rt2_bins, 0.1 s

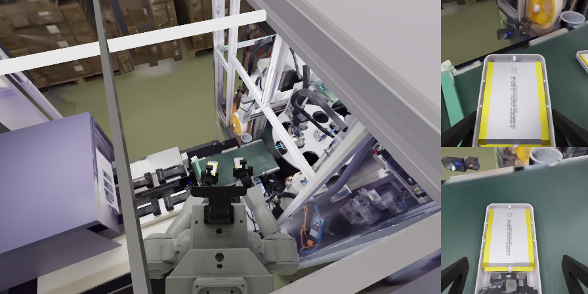R 610 -150 228, 83 6 -56, 9 -100 2, 89. L 550 61 279, 86 -14 -49, -15 -99 1, 68. Camera -107 -3 1599, 54 0 -84, 1 -100 0

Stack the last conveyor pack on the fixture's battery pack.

0 131 128 124 128 131 128 0 121 130 126 128 129 124 114
